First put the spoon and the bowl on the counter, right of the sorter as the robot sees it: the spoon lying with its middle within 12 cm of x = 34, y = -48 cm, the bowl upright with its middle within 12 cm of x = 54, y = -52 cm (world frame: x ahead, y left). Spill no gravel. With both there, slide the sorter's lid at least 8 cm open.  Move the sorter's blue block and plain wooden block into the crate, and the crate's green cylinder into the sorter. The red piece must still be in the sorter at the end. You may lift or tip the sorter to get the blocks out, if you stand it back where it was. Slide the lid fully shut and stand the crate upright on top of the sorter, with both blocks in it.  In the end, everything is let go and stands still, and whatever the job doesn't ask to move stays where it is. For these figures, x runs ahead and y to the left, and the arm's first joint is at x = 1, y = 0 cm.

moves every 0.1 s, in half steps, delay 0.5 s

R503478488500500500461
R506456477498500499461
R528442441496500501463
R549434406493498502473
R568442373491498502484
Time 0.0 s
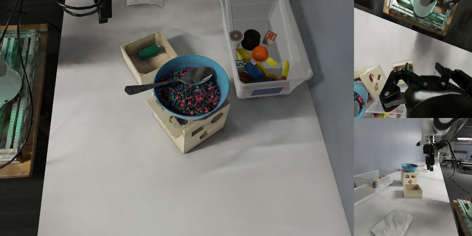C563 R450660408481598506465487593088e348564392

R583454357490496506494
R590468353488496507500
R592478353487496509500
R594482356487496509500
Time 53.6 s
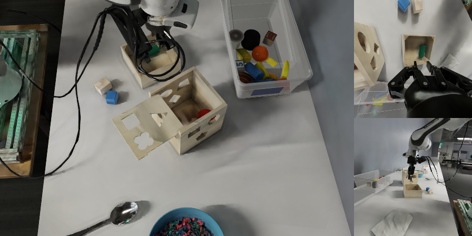C563 R487683404493595530449471581038e384568394

R483500502498508506500
R483500502498508506500
R484500500498506506500
R487498501
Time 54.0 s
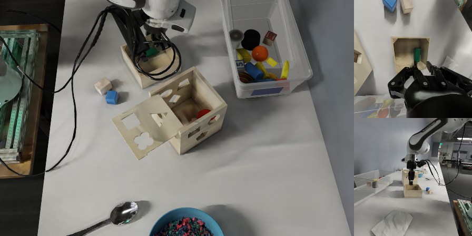C563 R483690410486594531453466581038e388569395

R492496500
R494496498
R497496497
R497496497
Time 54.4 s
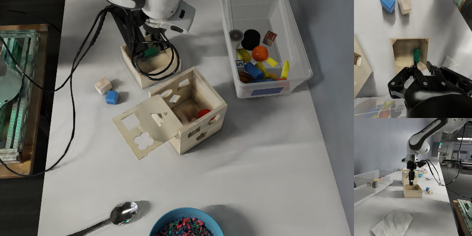C563 R482690410485594531455466582038e388569395

R499498498
hold
hold
hold
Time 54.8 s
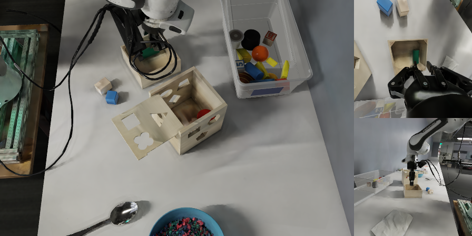C563 R481690410484594531457465583038e387569395

hold
R506524502
R511546505
R511562507
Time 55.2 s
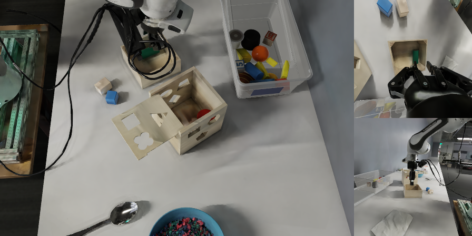C563 R481689410484594531457465583038e387569395

R513574506
R514574508
R513570512
R515562514
R515556514502500492500
R516548511496500491500
R514542508491498487500
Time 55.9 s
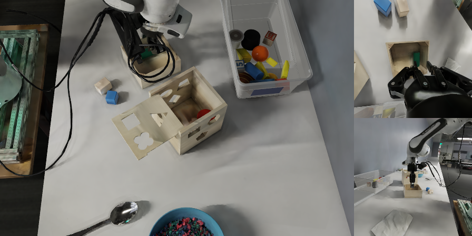C563 R480695411482594530458465584038e389570396

R517530498485498486500
R519520484481498485500
R524512473477500485500
R528506466476500483500
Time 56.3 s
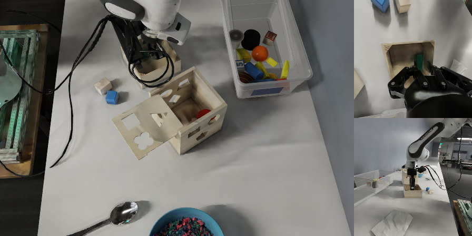C563 R479703411482594528458467584038e393571397

R529508479474500482500
R529510493474500482500
R520510501481502486500
R514506504488502491500
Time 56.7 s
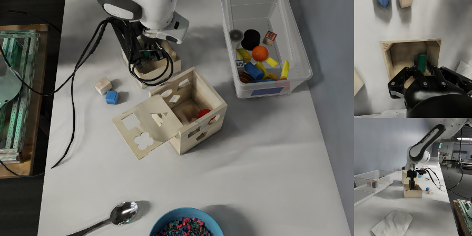C563 R480706411487597522456474586038e393571398

R509504498494500492500
R510504492497500495500
R508502492
R508502494
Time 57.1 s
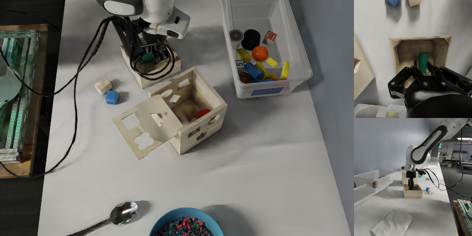C563 R484707408493599510454488588038e393571399

R507502498
R504502499
hold
hold
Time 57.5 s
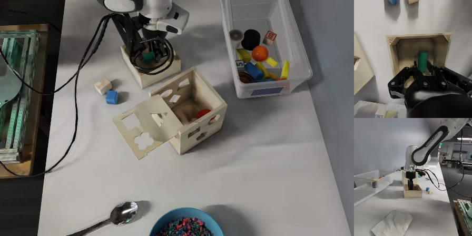C563 R484708409494600507454491589038e393571399

hold
R499502502500500500463
R499502502500500500463
R499502502500500500465
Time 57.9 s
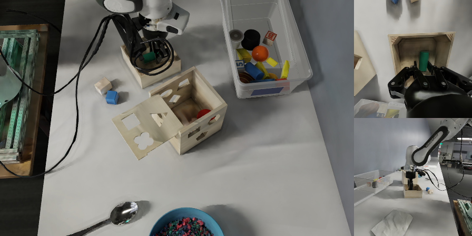C563 R485708408496600506454492588038e393571399

R499502502500500500473
R499502502500500500473
R499502502500500500473
hold
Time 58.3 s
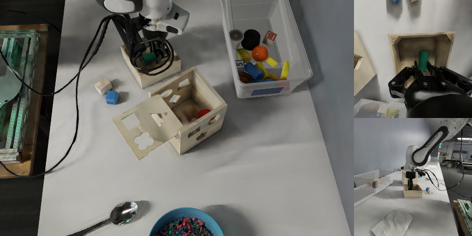C563 R485708408496600506454493588031e393571399

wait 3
R494472498
R488442499
R489398495
R490362491500502500490
R501336465499510502490
R516324440499518502490
R536342400499530502490
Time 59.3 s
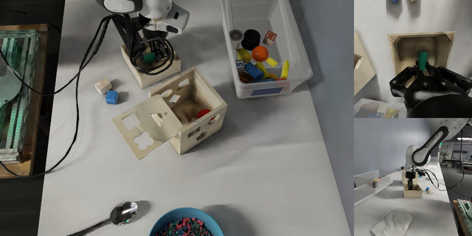C563 R485707408497600506454493588027e392571399

R551364373497536503490
R564398352496542505490
R574424344495546505490
R581444342494548507490
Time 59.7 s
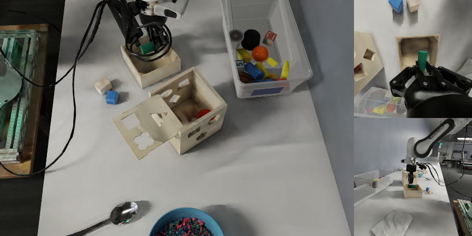C563 R486692407498600505456494589027e384567397

R587458341494548507490
R591474351496544507490
R592484359496542507490
R578504391498534508490
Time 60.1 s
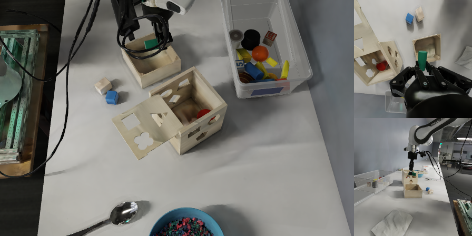C563 R492672390501600505473496596027e379566393

R561520421500526506490
R542520460504516507490
R527512485505508505490
R519500499507504504490
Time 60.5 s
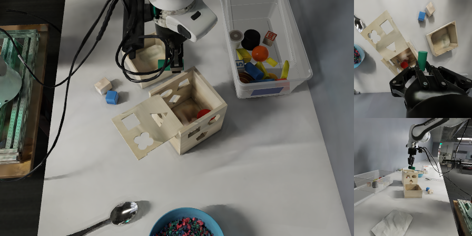C563 R502665366503600501497499600027e386568391

R514492504507502504490
R509490505507502504490
R509492505507500504490
R508496502505500504490
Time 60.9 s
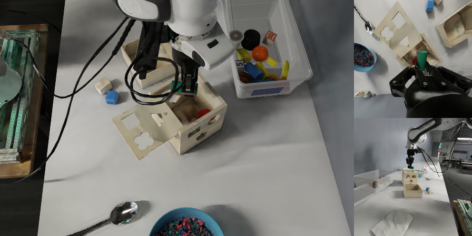C563 R509668353502600497510503599027e396573389

R506500500
R505502497
hold
hold
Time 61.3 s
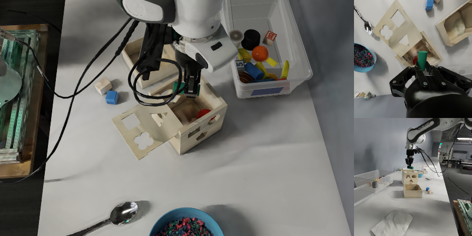C563 R510668353501600498511502599027e398574389

hold
R496498501
R496498501
R496498501
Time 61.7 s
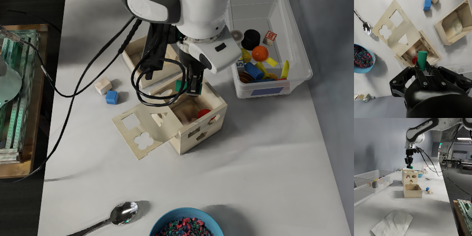C563 R511667353499600500512500599027e399575389

R498498501
R498498501
R497498503
R494526500
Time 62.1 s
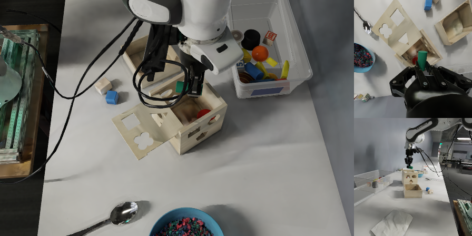C563 R512668353499600500511500599027e400575389

R490554499
R490584499
R497608497
R501618496
R503620497
R504604499
R504586501
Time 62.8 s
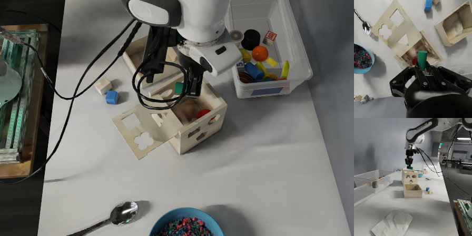C563 R510670353498600500511500599027e400575389

R506570502
R506560502500500494490
R501554502500500494490
R497554503
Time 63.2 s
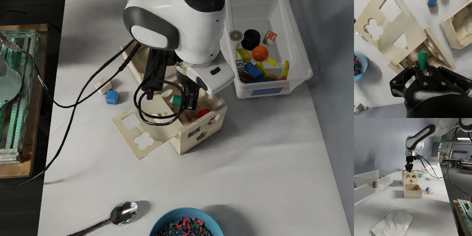C563 R509685353497600500511500599027e404578389

R499540504
R501528504
R503516503
R506510502
